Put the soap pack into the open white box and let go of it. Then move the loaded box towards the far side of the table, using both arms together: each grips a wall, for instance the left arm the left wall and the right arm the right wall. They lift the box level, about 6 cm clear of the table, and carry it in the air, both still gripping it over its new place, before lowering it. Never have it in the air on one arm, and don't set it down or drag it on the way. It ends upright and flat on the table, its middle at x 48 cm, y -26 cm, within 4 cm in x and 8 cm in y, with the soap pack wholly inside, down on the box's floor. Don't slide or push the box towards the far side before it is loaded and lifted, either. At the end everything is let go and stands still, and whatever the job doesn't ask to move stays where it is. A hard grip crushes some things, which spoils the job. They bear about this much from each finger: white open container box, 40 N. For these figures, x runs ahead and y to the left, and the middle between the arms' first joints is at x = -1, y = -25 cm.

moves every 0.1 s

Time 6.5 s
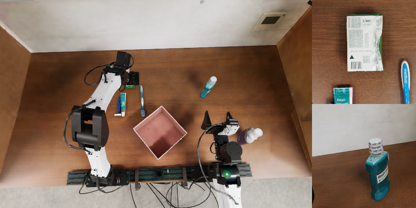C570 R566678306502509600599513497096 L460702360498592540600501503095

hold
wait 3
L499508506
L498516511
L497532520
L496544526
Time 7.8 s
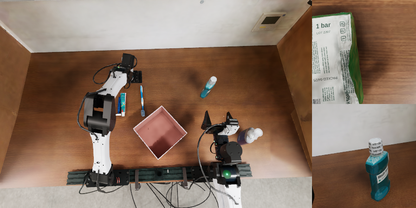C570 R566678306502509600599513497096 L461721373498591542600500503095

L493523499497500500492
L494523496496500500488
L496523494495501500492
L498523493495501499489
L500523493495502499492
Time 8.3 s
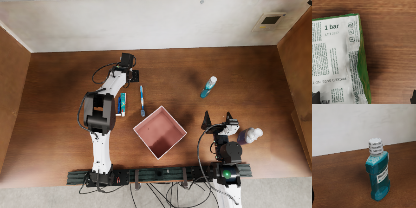C570 R566679306502509600599513497096 L459721375495590544600503505075

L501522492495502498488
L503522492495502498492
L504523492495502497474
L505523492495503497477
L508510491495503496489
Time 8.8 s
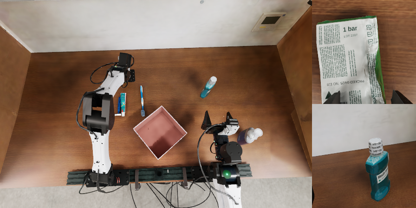C570 R566679306502509600599513497096 L455721376493589544600505508044

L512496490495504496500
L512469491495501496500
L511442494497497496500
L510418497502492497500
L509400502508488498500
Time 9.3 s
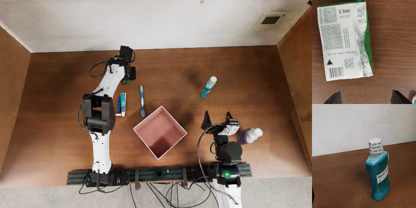C570 R566679306502509600599513497096 L459710370495595531600503509043

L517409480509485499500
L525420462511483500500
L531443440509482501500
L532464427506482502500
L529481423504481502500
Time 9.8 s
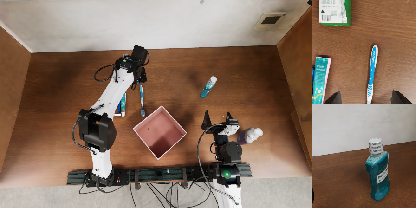C570 R566679306502509600599513497096 L474689350491594534597501522043

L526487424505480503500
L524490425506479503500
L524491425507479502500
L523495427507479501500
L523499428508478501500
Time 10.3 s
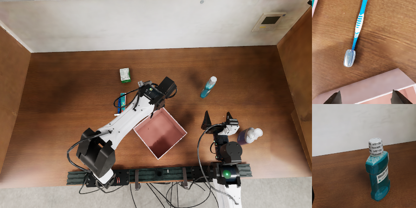C570 R566679306502509600599513497096 L490690321484593532594504535043

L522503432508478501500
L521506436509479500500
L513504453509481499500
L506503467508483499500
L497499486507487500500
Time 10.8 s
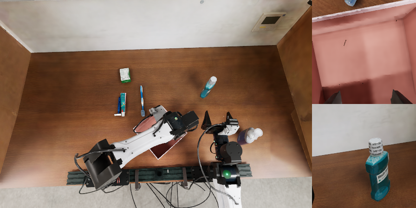C570 R566679306502509600599513497096 L503695294479593531586503551043

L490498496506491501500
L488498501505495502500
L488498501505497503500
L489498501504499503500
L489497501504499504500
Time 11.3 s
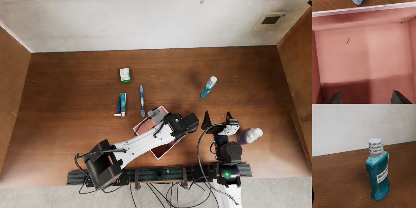C570 R566679306502509600599513497096 L502695293477592531582502557043

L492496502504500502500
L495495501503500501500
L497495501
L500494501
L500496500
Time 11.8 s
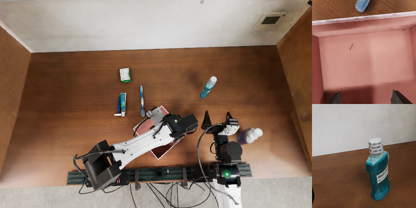C570 R566679306502509600599513497096 L500695293474591534582502557043

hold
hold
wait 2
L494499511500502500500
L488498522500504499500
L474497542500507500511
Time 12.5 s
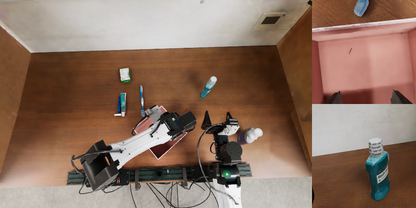C570 R566679306502509600599513497096 L499694295475591535583501556043

L463497558499510501511
L456500566498514503513
L456503566497518504508
L457506565496520504512
L459510565495521504508
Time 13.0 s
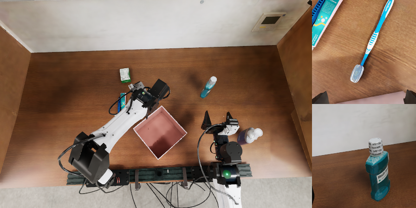C570 R566679306502509600599513497096 L480692325480590539587498549067

L462515568494521503512
L465517571495522502508
L466519571495521501512
L467520572496521500508
L468522571497520500511
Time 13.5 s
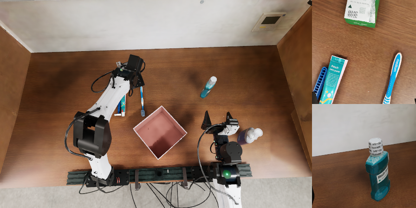C570 R566679306502509600599513497096 L462697354484591539594502534087

L469524569498520499508
L477520555499517499507
L484517543499515498500
L495511527500511498500
L500508516499508497500
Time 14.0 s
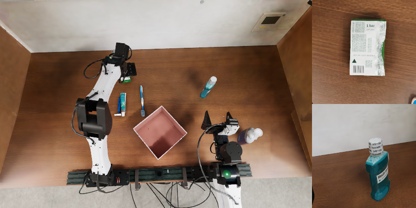C570 R566679306502509600599513497096 L454702371489591540598503520095

L502508508499505497500
L501508507499503497500
L499510507499502498500
L499509507
L499509505
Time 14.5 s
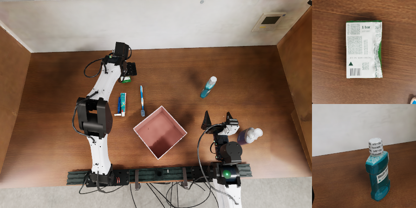C570 R566679306502509600599513497096 L454703372491592539598502517095

L499505504
L500501503
L500498503
L500499502
hold
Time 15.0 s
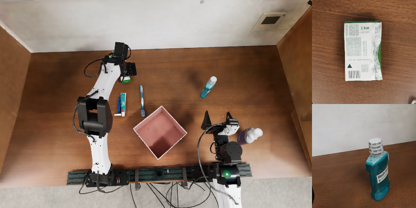C570 R566679306502509600599513497096 L454704372492592539599501517095

hold
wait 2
L497513506
L495525512
L493546518
L492560521498499500500
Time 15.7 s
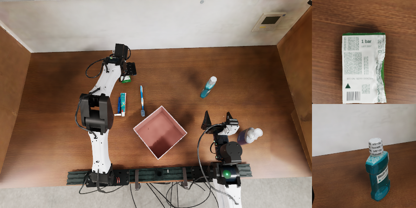C570 R566679306502509600599513497096 L453713378492591541598501518095

L494555518
L496543513
L499519508499501500493
L501502506501501500493
L502496503501501500488
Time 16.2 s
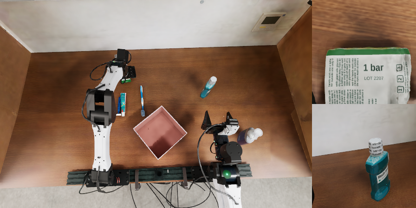C570 R566679306502509600599513497096 L451727383492592539598501518086

L501499501500500500492
L501499500500500500489
L501501499500500500492
L501502498499500500488
L501502498499500500492
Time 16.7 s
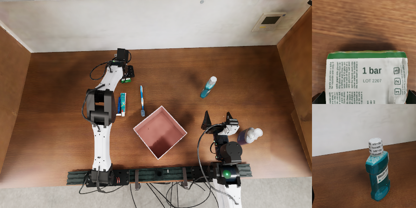C570 R566679306502509600599513497096 L451726383492592539598501518067

L501502499499500500474
L501502499499500500478
L501502499500500500489
L500502499499500500493
L500502498499500500493
L501502499500500500493
L501502499
L500502499
L500502498
L500502499
L500502498
L500502498
L500502498
L500502498
L500502498
L500489498
L500477498
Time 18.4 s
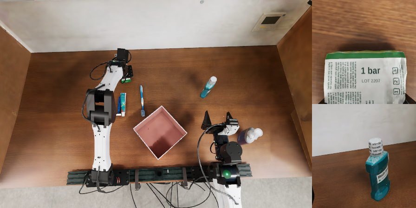C570 R566679306502509600599513497096 L451726383492592539598501518050

L506452489500498500490
L511428484501495500490
L520412473505492500504
L530400471512490500500
L537407457513488500500
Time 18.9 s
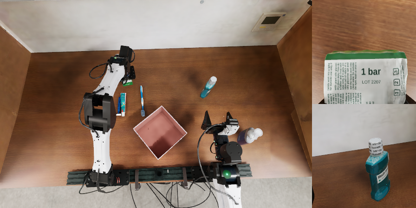C570 R566679306502509600599513497096 L458710369490594532597503522050

L538427444510487500500
L535450435506485501500
L533461432505484501500
L533464433506484501490
L532463434508483501490
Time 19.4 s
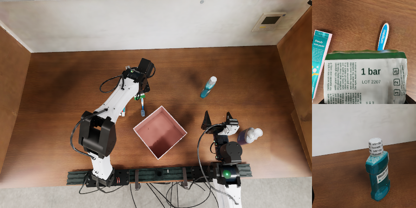C570 R566679306502509600599513497096 L474698344486594531595504531050

L532466435509483500504
L532471434509482500500
L532479434509482499500
L532484435509482499500
L530491438509482498500
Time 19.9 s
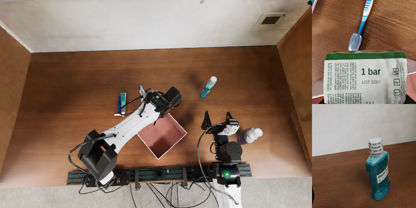C570 R566679306502509600599513497096 L491694313479593530591507542050

L529495442509481498500
L520496457509483497500
L514495471509485497500
L503494488507489498500
L497493498506492500500
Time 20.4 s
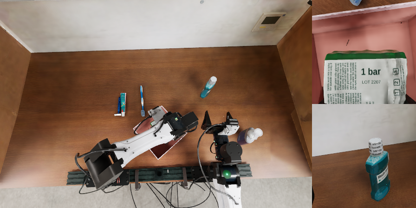C570 R566679306502509600599513497096 L502696294477592531584503555050

L494493502505495501500
L494493502505497501500
L495493502504498502500
L495492502504499502500
L497492502504500501500
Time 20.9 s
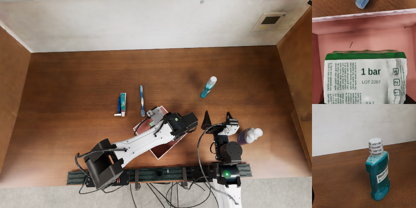C570 R566679306502509600599513497096 L500696294474591532582503558050

L500493502
L500494501
L500495501
L500495500
L500496500
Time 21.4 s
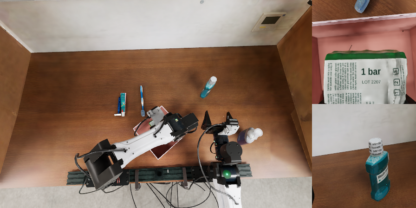C570 R566679306502509600599513497096 L500695294474590534582502558050

L500497500
hold
hold
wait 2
L501514500
L501527500
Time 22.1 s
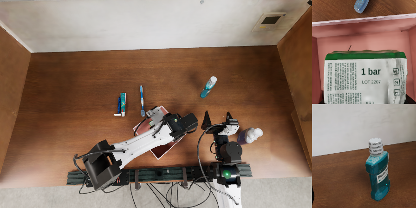C570 R566679306502509600599513497096 L500695294475590534582501558050

L499551499
L498568499
L495568497497500504500
L492563496496500506500
L493548497497500505500
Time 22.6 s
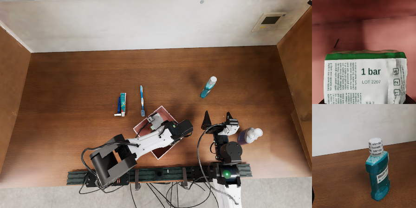C570 R566679306502509600599513497096 L501717294477591535582498558050

L494539498497500504500
L494527498497500504500
L494519497497500504500
L496514498498501503500
L496513498498501503500
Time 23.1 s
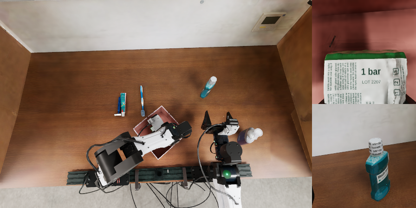C570 R566679306502509600599513497096 L501722294477591535582499558050

L495513498498500503500
L495512498498500503500
L496511498498500503533
L498507499499500502533
R489504499493495497494 L499489500500500501517
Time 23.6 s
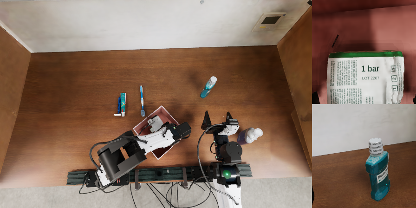C570 R566679306502510599599513497094 L500725294474591534582502558082

R478508499487489493494 L500473500
R468507498482484490490 L503445501500500499500
R464500498482481488492 L512419506502499494500
R461500498482480487489 L509406504503497489500
R461501498482479487492 L501409497502495487500
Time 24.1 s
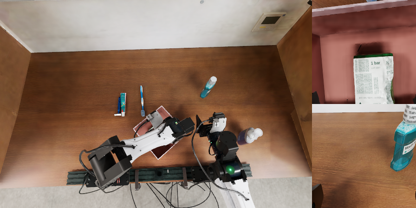C570 R553686305483541590599503517078 L496703292469590531582509557082

R461502498482480487489 L477445480500493489475
R462502499482480488492 L460477468499492489475
R461502499481480488489 L455499465497492492480
R462502499481480489492 L464506470496493494491
R460501499482479490489 L482504483497494495495
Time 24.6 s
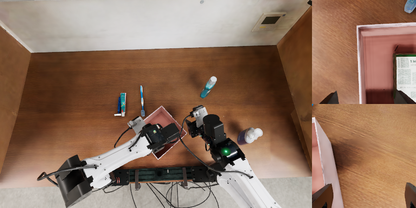C570 R539691304473569567592497540061 L482694283473592529579504561049

R459501499482478490493 L494501491498496495500
R460501499483479491491 L500499496499496495500
R462500500484480493494 L500498497499497496500
R473496501491486497500 L500497497499497496500
R483495501497492500500 L500497497499497496500
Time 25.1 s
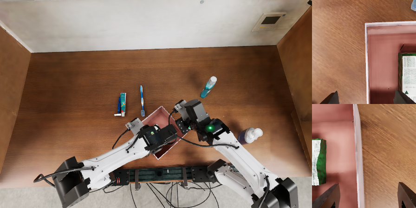C570 R526696303471588538579500561049 L480695281474592528578504562048

R490493500501495501500 L500497498499497496500
R493493500501496501500 L500499498499498498500
R493494501501497501500
R493494501501497501500
R495495501
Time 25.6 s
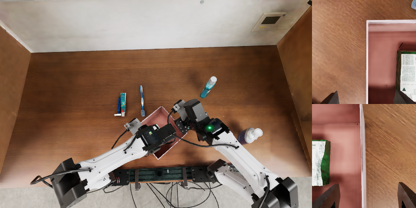C570 R525695303470588538578500563049 L481695280476593526577502564048

R497498500
hold
hold
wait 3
R499511499 L500511501
R497523498 L500523501
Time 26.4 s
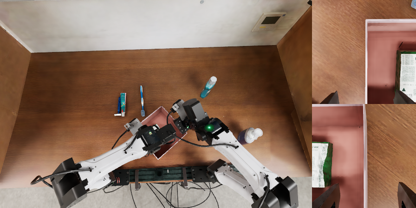C570 R523694304468586539577499564049 L481696281477594527577501564048

R498541497 L499538500
R503558492496501498500 L498546499
R507555490495501497500 L496543498499500504500
R508546490495501498500 L495535498499500504500
R506528492497501499492 L496520499499500503493
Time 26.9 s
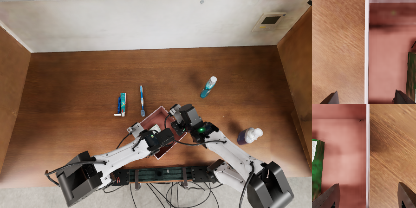C570 R522709304467586538576500565047 L481712280477594526577501564046

R506518492497501499492 L497510500500500502493
R506512494498502499488 L498504501500500502489
R505511495498502499492 L498503501500500502492
R506511494498502499488 L498503501500500502488
R506511494498501499492 L498503501500500502491
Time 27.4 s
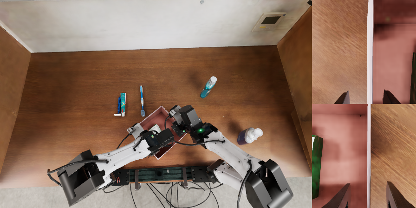C570 R522712303468587538576500565028 L481713280476594526576501564027

R505508496498501499485 L498503501500500501485
R503504499499501500488 L499502501500500501489
R502503500500501500485 L499501501501500501486
R502502500500501500491 L499500501501501501490
hold
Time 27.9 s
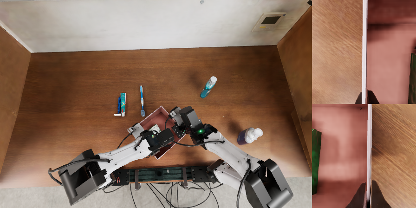C570 R523713302468587537576501565004 L481714280476593527576501564003

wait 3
R501491500 L499490500
R500481500 L499480500
R499462501 L500463501
R499445506504500500500 L500448503
R500436513507504500500 L499442514504502499500
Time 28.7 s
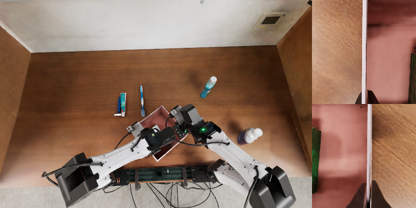C570 R523705300468589532577505564004 L481704279475594523578505563003

R502436516507507500500 L499444523505506498500
R507454533507513499500 L500461548505511498500
R510469548507516500500 L501475569505515498500
R511483556505517500500 L502486581503518500500
R512489558504518500500 L504491585502520501500
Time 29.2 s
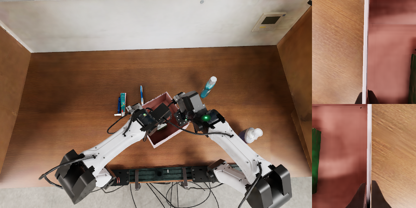C570 R526695313475589538586502551004 L481695299480594527586503551003

R511489558504518500500 L505491585502520500500
R511487559504518500500 L506490586503520499500
R511486559505518499500 L508490586503520499500
R510486560505518499500 L509490587503520498500
R509486560505518499500 L510490587503520498500
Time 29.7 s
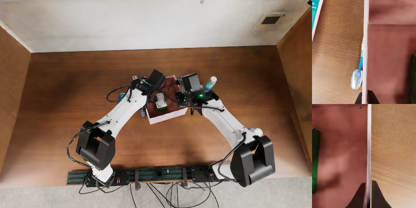C570 R530696335485590542596502528004 L483696332487595529596505528003

R509486561505518499500 L511490587503520497500
R508486557505517499500 L512490581503519497500
R507486552505517499500 L512491574503518497500
R506486541505513498500 L511491557503514496500
R506485533505510498500 L510491544503511496500
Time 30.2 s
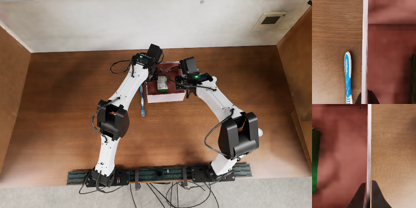C570 R533697353495590544600502507004 L486697361493595531600505507003

R504494522505506498500 L508499526503506496500
R503502516505504498500 L507507516504503496500
R502517511504502499500 L505521509503502496500
R502531505 L504534502501501497500
R500532502 L501533498
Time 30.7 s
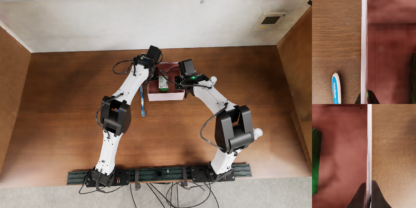C570 R534707357499589546600500503004 L488709366498595532600501503003

R499524504 L500523498
R499514506503500501500 L499512501
R499510507503500501500 L499508501
R499507505 L500507499
R499504503 L500506498
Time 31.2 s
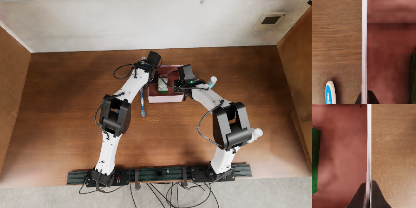C570 R534713357498588547600500504004 L488714366498594535600501503003

R499503503 L500506498
R499503503 L500506498
R499504503 L500506498
R499504503 L500506498
R500503503501500500512 L500506498498500499512
R499503503501500500512 L500506498498500500512
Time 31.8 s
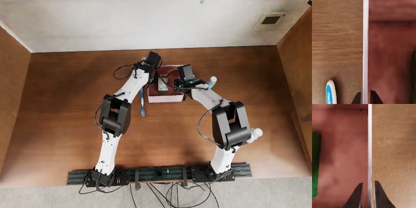C570 R534713358498587549600501504009 L488715366497594534600502503008

R501503499499500499540 L501504500499500499540
R501500499499500499533 L502501501500500499534
R501489499500500499515 L502489501500500499516
R501478499 L502479501
R499457503 L503460504
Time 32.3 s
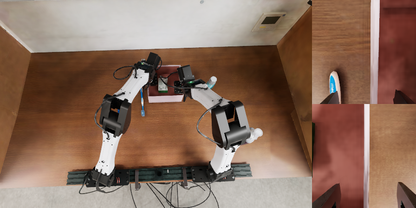C570 R535716356499590544600499503048 L486716363495595530600504502048

R498437508505500501500 L506441510504500497500
R496429514508500502500 L507442512506500496500
R495430515511500503500 L507453512506500496500
R496447512510500503500 L506473507504500497500
R498463507508500502500 L505485506503500497500
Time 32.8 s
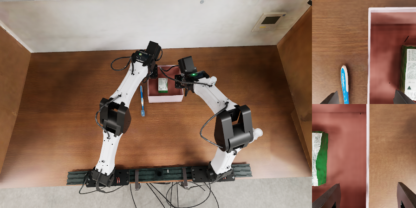C570 R534703357499590543600499503048 L487699365496595532600503503048

R498472505506500501500 L505492505502500497500
R498473505506500501500 L505492504502500497500
R498472506506500501500 L505491504502500497500
R498472507507500502500 L505489504503500497500
R498474506506500502500 L504491504502500498500
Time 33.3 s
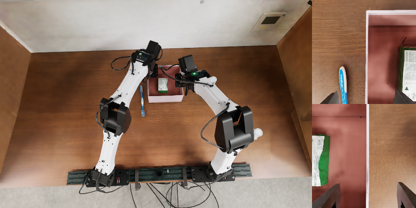C570 R534699357499589545600499503048 L487698366497595532600502503048

R498482503505500501500 L502494502
R499492502 L502496502
hold
R499503499
R499503499
